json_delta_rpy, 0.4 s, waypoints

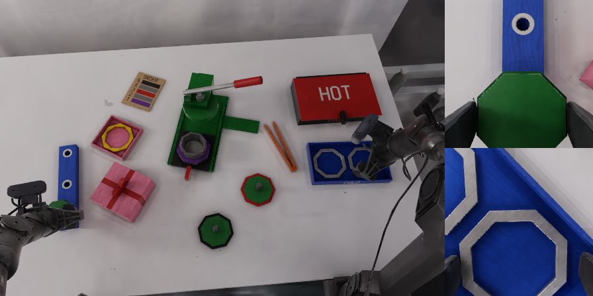R 328 -402 17, 17 14 -98, 69 -73 2, 92. L 226 367 65, 42 4 -91, 10 -100 0, 69. Camera -3 0 860, 42 -3 -91, -7 -100 0

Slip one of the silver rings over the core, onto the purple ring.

{"right": {"position": {"x": -4.2, "y": 4.0, "z": -2.1}, "rotation": {"roll": 0.8, "pitch": 0.3, "yaw": 0.0}, "grip": 0.67}, "left": {"position": {"x": -0.1, "y": 0.1, "z": -0.1}, "grip": 0.54}}
